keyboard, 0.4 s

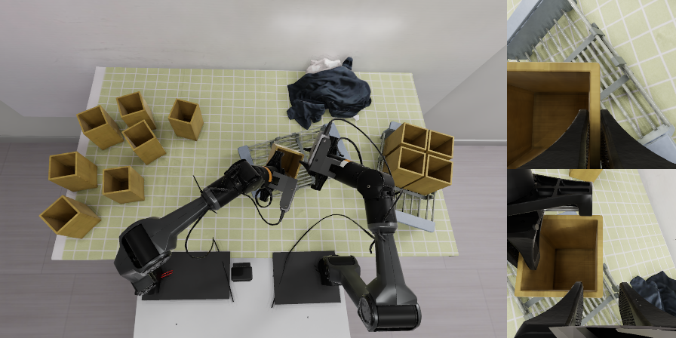R 177 701 299, -49 67 55, 28 -47 83, 30. L 115 771 263, 50 82 29, -29 47 -83, 6. Camera 982, 4 94 35, 100 -4 0

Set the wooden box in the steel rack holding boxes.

R> a22 f10 w14 x1 L> x6
